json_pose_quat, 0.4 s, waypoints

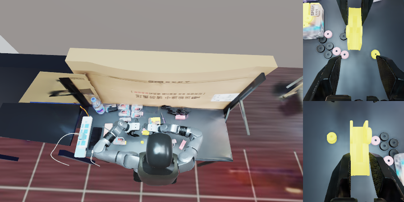R 216 54 71, 1 66 -75, 100 -1 0, 23. L 210 129 95, -3 -65 -76, -100 0 3, 47. Camera -86 41 1152, 46 1 -89, 5 -100 1
{"right": {"position": [0.216, 0.054, 0.071], "rotation": [0.248, -0.667, -0.657, -0.249], "gripper": 0.023}, "left": {"position": [0.210, 0.129, 0.095], "rotation": [0.257, 0.667, -0.659, 0.235], "gripper": 0.047}}

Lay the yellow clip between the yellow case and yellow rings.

{"right": {"position": [0.216, 0.059, 0.072], "rotation": [0.249, -0.662, -0.662, -0.248], "gripper": 0.011}, "left": {"position": [0.214, 0.121, 0.091], "rotation": [0.259, 0.668, -0.654, 0.244]}}
